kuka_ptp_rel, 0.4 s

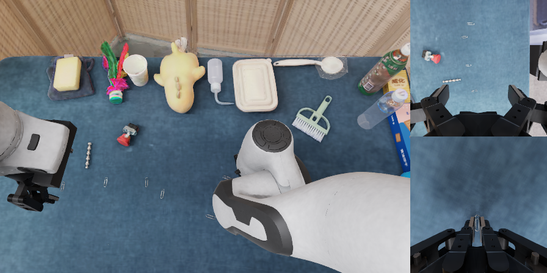R joints -5 15 18 -147 -11 159 35, 419 -128 31, -3 0 -100, -83 -56 2, 7. L joints -1 -41 1 -154 0 112 45, 327 249 305, -1 -1 -100, -100 -1 1, 85. Camera 233 -34 834, 35 4 -93, 12 -99 0

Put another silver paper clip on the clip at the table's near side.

R: PTP_REL {A1 6.34, A2 -3.73, A3 5.92, A4 -5.50, A5 1.85, A6 1.76, A7 4.37}
R: GRIP(0.0)
